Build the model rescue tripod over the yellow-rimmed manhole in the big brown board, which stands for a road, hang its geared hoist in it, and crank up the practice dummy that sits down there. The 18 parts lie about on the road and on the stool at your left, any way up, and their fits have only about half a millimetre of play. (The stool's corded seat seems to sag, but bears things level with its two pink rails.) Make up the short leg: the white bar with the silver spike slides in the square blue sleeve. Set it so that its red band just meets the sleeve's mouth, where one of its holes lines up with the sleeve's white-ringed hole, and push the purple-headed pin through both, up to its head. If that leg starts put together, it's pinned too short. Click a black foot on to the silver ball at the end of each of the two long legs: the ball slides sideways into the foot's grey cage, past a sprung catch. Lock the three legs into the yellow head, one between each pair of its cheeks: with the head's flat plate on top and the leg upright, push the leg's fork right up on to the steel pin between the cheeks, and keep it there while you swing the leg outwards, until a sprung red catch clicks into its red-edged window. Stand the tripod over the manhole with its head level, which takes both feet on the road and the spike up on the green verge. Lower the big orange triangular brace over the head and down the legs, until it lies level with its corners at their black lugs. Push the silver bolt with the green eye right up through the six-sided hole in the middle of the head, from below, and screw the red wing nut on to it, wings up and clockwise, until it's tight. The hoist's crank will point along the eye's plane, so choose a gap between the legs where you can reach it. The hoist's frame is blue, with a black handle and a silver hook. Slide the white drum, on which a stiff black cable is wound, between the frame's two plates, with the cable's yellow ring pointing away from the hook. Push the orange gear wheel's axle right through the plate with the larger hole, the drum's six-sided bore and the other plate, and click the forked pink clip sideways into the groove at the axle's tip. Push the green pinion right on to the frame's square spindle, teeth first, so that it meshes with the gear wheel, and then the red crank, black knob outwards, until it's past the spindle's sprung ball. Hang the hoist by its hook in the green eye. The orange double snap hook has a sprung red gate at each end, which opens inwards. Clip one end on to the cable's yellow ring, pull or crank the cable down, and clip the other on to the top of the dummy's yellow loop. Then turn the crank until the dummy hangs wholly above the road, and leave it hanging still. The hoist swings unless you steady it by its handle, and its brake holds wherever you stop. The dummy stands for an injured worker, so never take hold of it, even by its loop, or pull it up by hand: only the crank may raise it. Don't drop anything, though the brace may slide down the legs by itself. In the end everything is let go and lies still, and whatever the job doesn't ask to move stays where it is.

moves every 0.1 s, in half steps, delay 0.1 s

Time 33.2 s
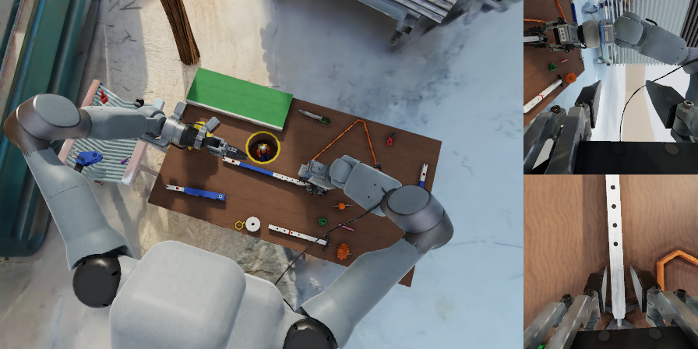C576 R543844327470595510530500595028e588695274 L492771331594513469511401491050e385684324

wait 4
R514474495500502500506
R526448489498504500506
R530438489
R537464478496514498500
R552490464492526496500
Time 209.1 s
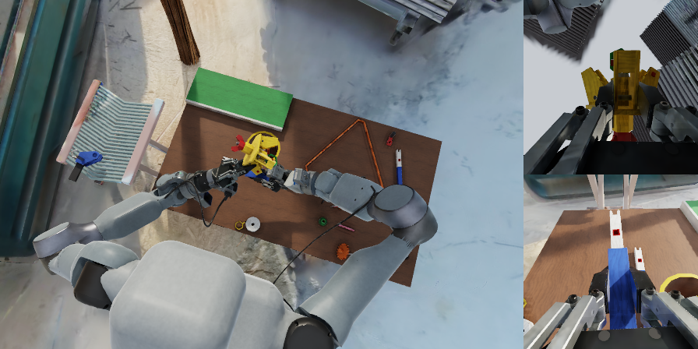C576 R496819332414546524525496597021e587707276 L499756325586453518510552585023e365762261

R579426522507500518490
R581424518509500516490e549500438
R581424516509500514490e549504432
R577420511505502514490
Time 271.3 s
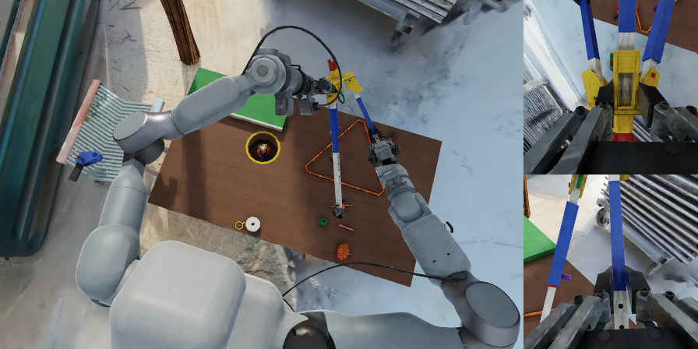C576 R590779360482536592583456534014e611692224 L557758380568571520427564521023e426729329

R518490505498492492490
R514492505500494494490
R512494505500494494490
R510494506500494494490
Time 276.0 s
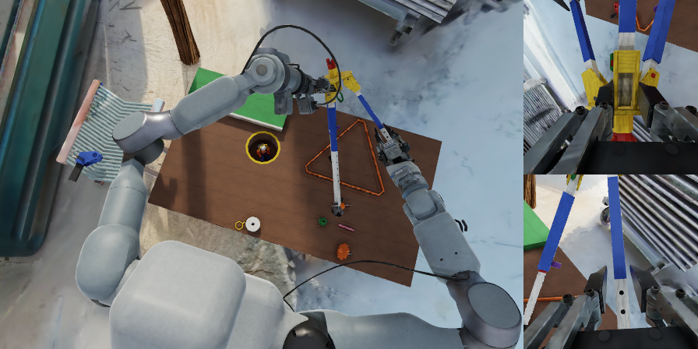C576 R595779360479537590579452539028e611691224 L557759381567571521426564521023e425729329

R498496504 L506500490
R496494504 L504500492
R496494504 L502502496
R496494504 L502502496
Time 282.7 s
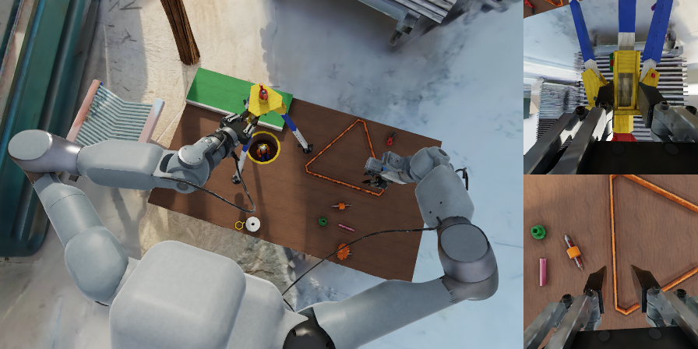C576 R591816326467594510529500596028e603686252 L500747359551552569419501559023e371714315

L498498504
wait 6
L500504502
L500508500
L500514498
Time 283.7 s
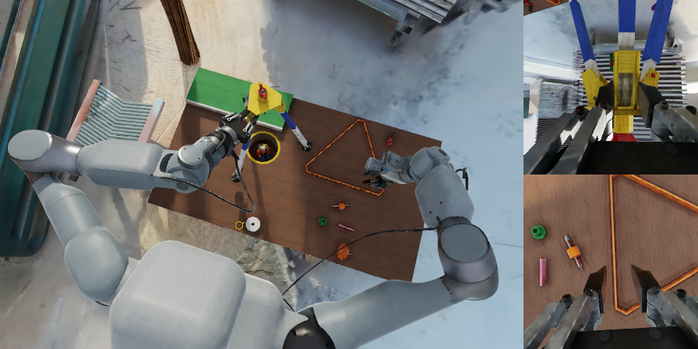C576 R591816326467594510529500596028e603686252 L500748359551551570419501558023e371715315

L502514496
L502514498
L502512498
L502514498
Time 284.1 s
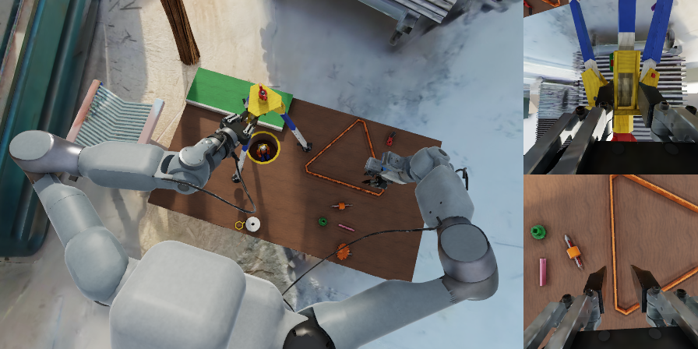C576 R591816326467594510529500596028e603686252 L500750359551551570419501558023e371716315

L502514498
L502514498
L502510498
L502510498
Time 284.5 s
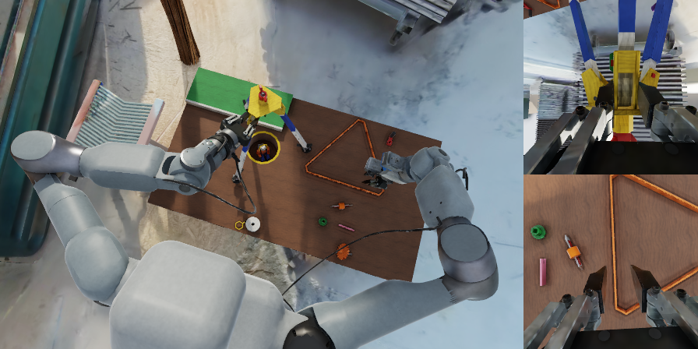C576 R591816326467594510529500596028e603686252 L500752359551551569419501558023e372716315

L502512498
L502514498
L502514498
L502512498
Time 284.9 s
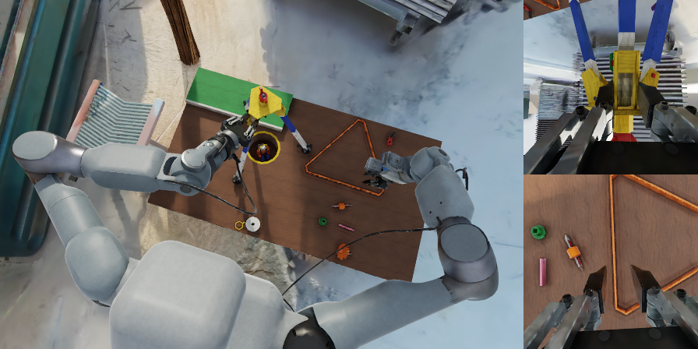C576 R591816326467594510529500596028e603686252 L500754359551551570419501558023e372717315

L502512498
L502512498
L500514498
L500514498
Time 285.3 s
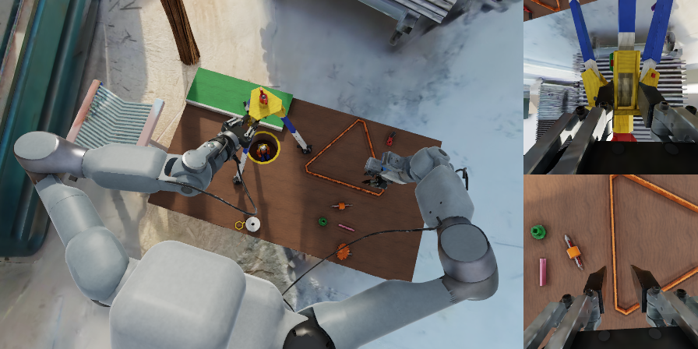C576 R591816326467594510529500596028e603686252 L501756359551551569419501559023e372718315

L500512498
L500512500
L500514498
L500514498
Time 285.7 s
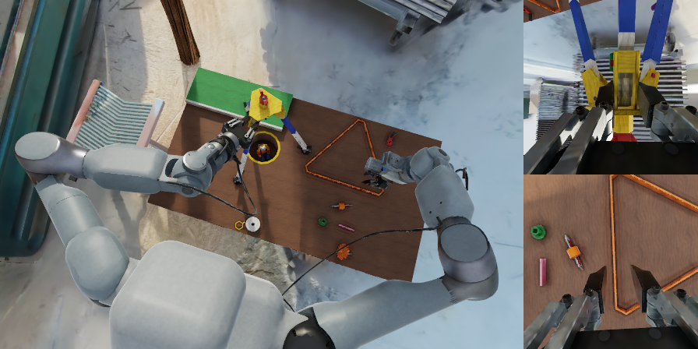C576 R591816326467594510529500596028e603686252 L501757359551550570419501559023e372718315

L500516498
L500520496
L498522494
L500500500500500500490
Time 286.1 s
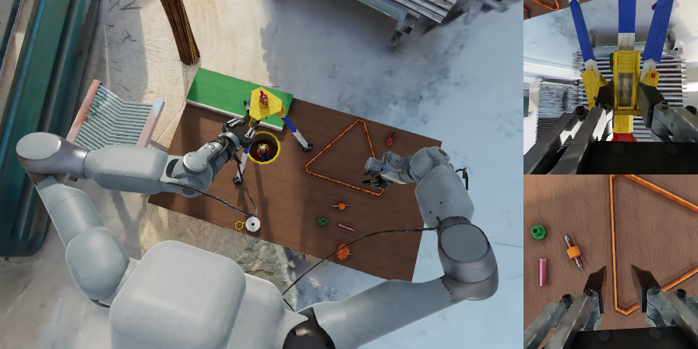C576 R591816326467594510529500596028e603686252 L501757360551549571419501558023e372719314

hold
hold
hold
hold
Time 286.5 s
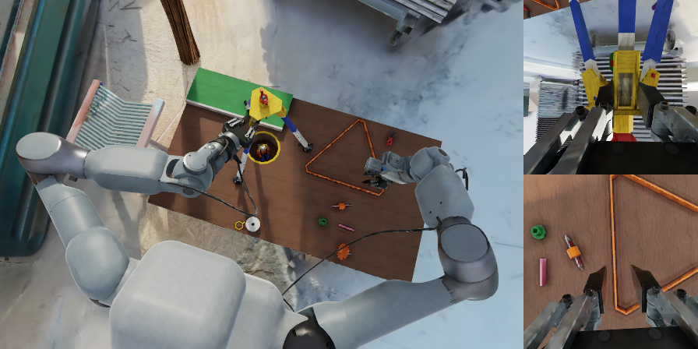C576 R591816326467594510529500596028e603686252 L501757360551549570419501558023e372719314

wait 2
L500502500500500500516
L500502500500500500516
L500502500500500500514
L500504498500500500505
hold
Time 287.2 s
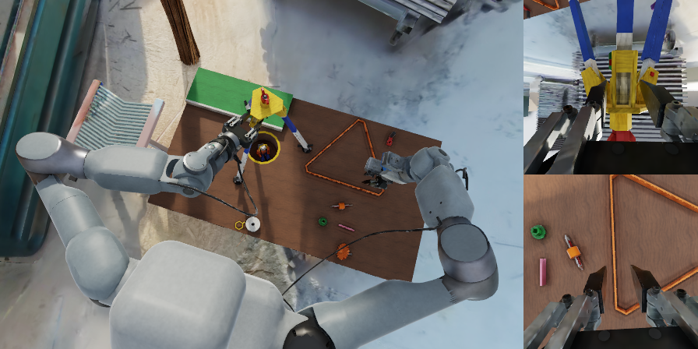C576 R591816326467594510529500596028e603686252 L501757360551549571419500558037e372719314

L500504498
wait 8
L481486481498498498506
L460472464496498498506
L456464458498498496500
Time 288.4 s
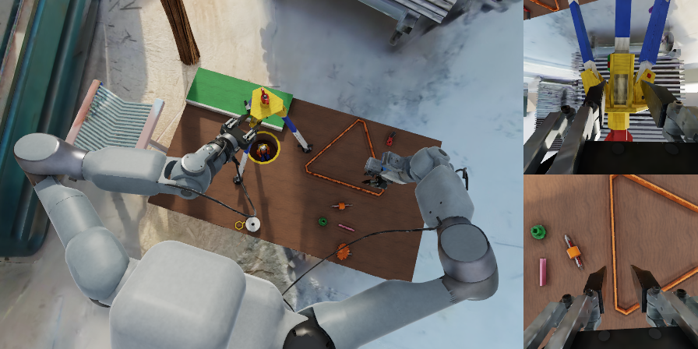C576 R591816326467594510529500596028e603686252 L497755356550551570418502557042e369718312

L449476488492492492500
L441492513483484487500
L447494526487484489500
R490528502500500500496 L453496520490486490500
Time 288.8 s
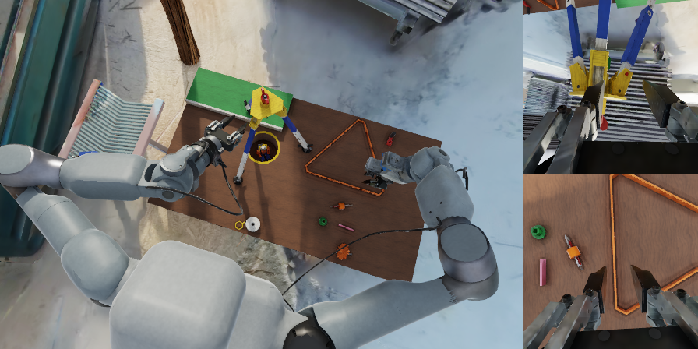C576 R591816326467594510529500596028e602687253 L487753357548553570414512550043e359713304

R480556505 L449498518485486489500
R472568503 L447496520485484489500
R474566507 L445494520487482489500
R476566509 L443494519487482489500
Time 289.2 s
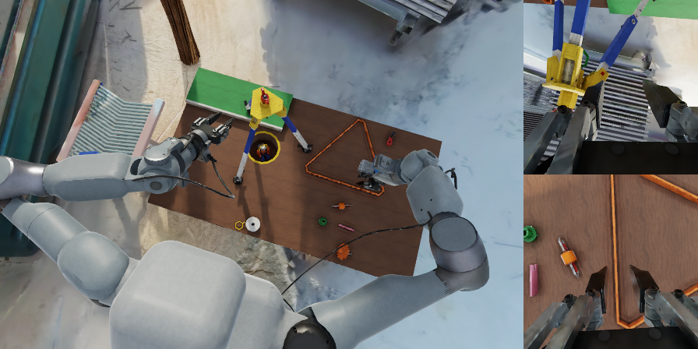C576 R586828327467594510529500596025e601693257 L477753360545557569411524538043e352710296

R478564507 L443496517487482489500
R488538505 L439494515485480489500
R496512504 L429494515483476487500
R502498506 L449492514492482490500
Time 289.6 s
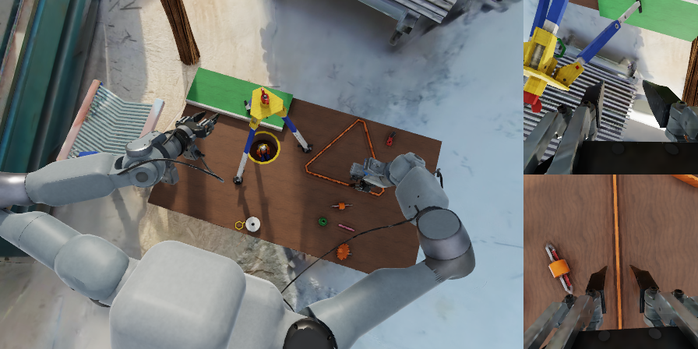C576 R584837327467594509529501596025e599698261 L463753362540561568409536520043e346705285

R498498504 L446492510492482490500
R498498504 L436494505487478487500
L448492508492482492500
L452492504492480492500
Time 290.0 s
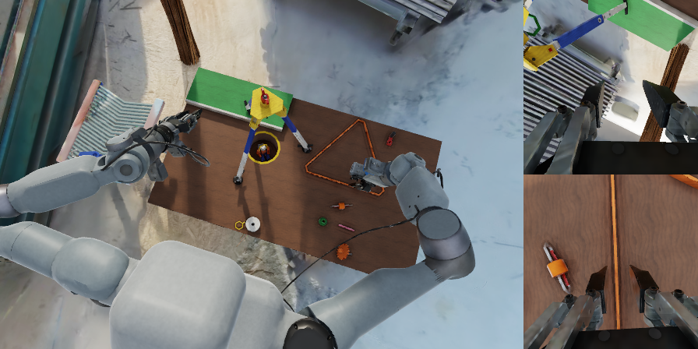C576 R584836328467594509529501596025e599698261 L453753363536564568410543507043e342702277

L438492501489474486500
L448490502494482490500
L452492500494482492500
L440492497489476488500
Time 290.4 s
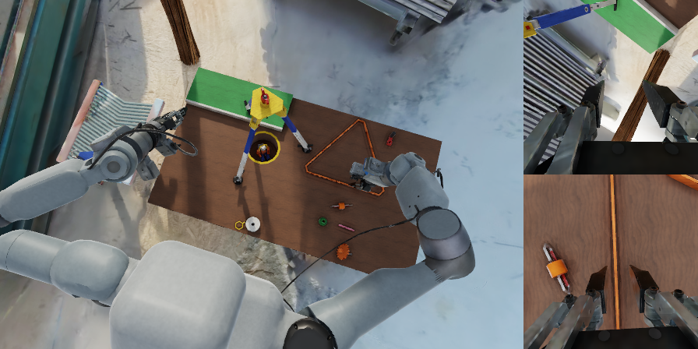C576 R583836328467594510529500596025e599698261 L443753363531566568414550491043e340699269

L452492498494480492500
L452490496496480492500
L439492489491476486500
L452490494496482490500e494474454
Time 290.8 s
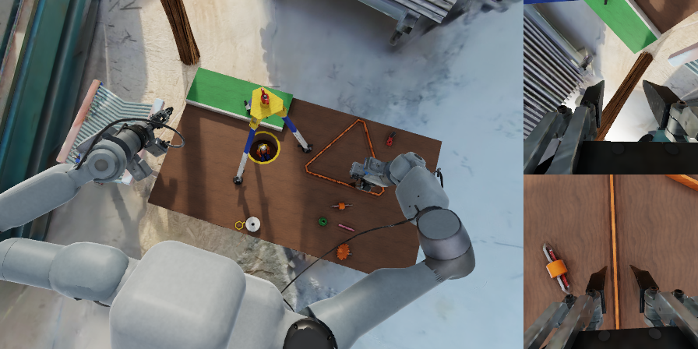C576 R583836328467594510529500596025e599698261 L430752361524569569422555472043e338695259

L458490494498482492500e498474460
L455494486494480492500
L453492486496480492500
L474492493498488494500
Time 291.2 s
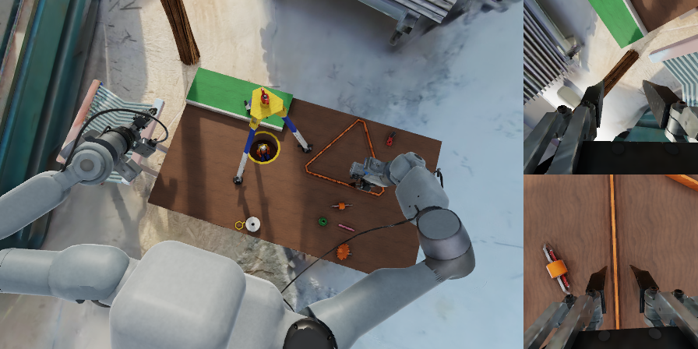C576 R583836328467594510529500596025e599698261 L422751360519570569429558461043e337692251

L480496491498492496500
L478496491498490496500
L476494493500490496500
L482496493500492496500
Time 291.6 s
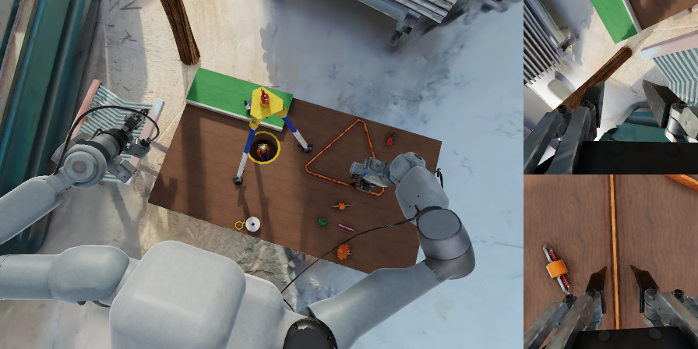C576 R583836328467594510529500596025e599698261 L417750358516570569434560455043e337691246

Re494492508 L486496495498494496500
Re494492508 L490496494498494496500
L488496497
R502502496 L488496499500496498500
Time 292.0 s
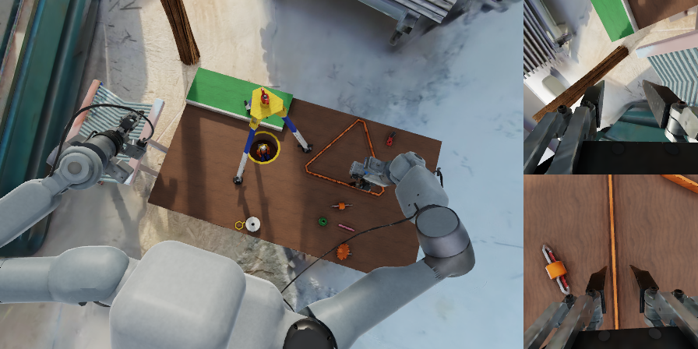C576 R583836328467594510530500596025e598697262 L415750357515571569436561452043e337690243

L490496496500496498500
L490496496500496498500
L494498498
hold
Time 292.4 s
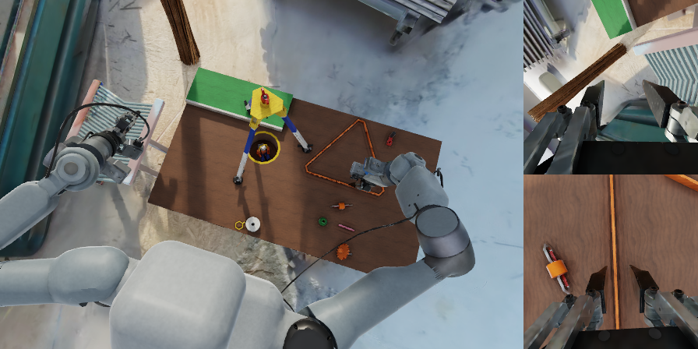C576 R583836328467594510529500596025e598697262 L413750356515571569438561450043e338689241

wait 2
R498504502
R494508502
R494512504500502502500
R494512504
R496512504
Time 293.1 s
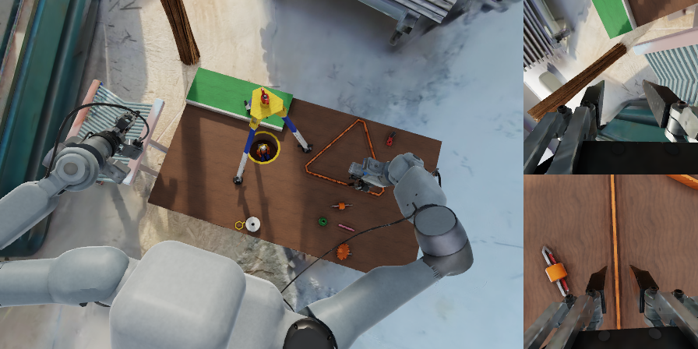C576 R582838328466594510530501595025e598699263 L413750356515571569438561450043e338689241

R494510506
R496510506
R496512506502502500500
R496512506
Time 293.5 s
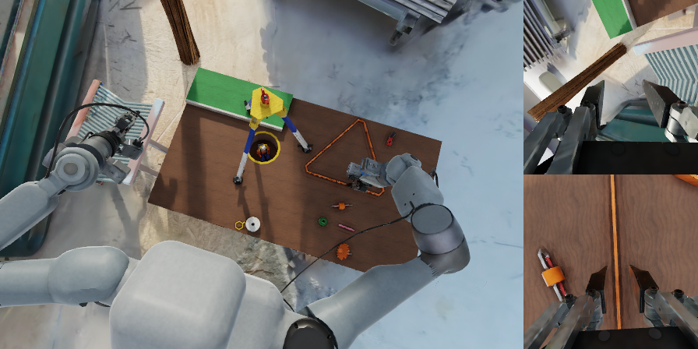C576 R581841329466594510530500595025e597700264 L413749356515571569438561450043e338689241

R496512504
R496512506
R496510506e489502517
R496512504e489502517
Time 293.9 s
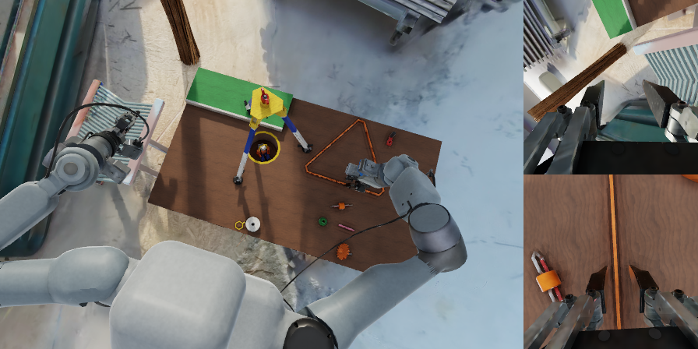C576 R580843329466593511531500595025e596702265 L413749356515571569438561450043e338689241

R500512502
R502512502
R498514502
R498514502
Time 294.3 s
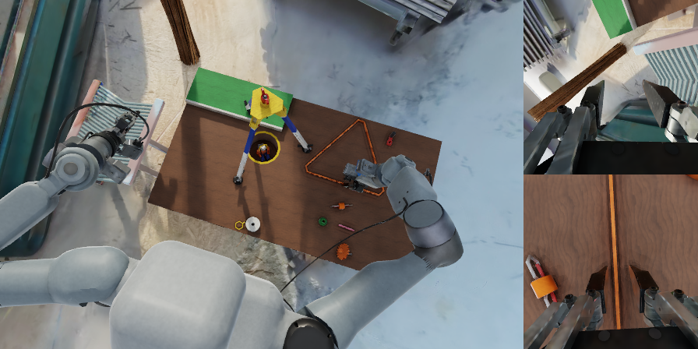C576 R579846329466594511530500595025e595703267 L413749356515571569438561450043e338689241

R498512504
R498506506500502500475
R500500506500502500475e494498508
R502500504500500500484
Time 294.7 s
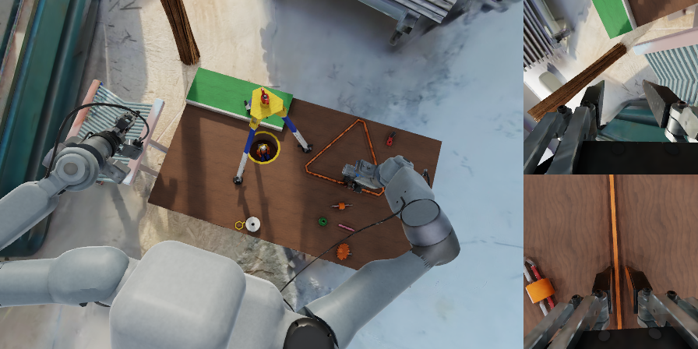C576 R578847329466593511531501595004e594704268 L413749356515571569438561450043e338689241

R504500502
R504500502
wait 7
R508470498 L490502492500494490500
R516442495 L477506487497488482500
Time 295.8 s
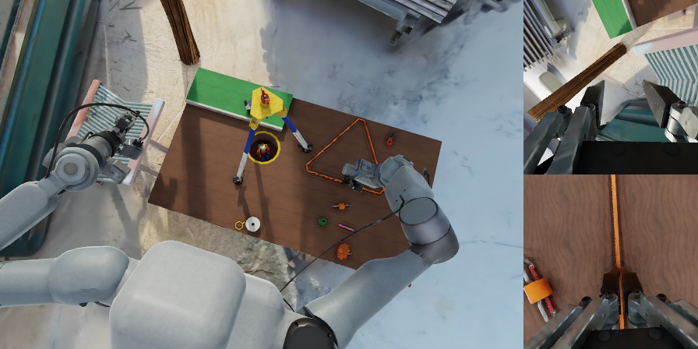C576 R579846329466593510530501595004e594702268 L413749356516570569441563450043e338689238

R522426497 L469510483497486480500
R502426498500498500497 L471510485497488480500
R486428499500496500497 L467512485497488480500
R478426503502494500497 L467510487497486480500
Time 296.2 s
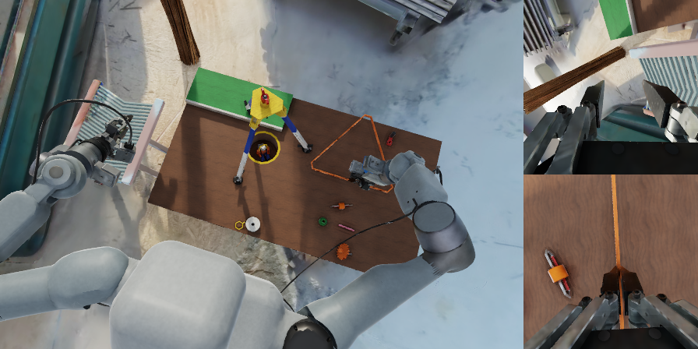C576 R581831329466594510529500596004e597692263 L408751353520569570456570444043e340687227

R480426501502494500497 L467512485495486478500
R480426501 L469512485497488478500
R480426503500494500497 L465512488497486480500
R480426503500494500497e509464470 L467516485497486480500
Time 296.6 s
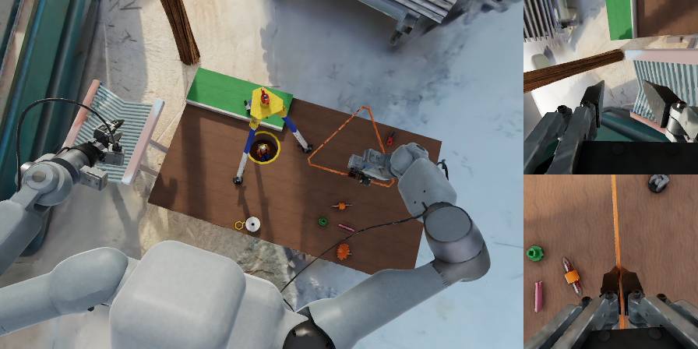C576 R577815330466594509525500597004e598681258 L401754349525567570474574438043e344687215

R482426505502494500497e510466465 L469516485497486478500
R478424505 L467516485497486478500
R478424507502496502497 L467516487497488478500
R478424505502494502497 L467518485497488478500e517492471
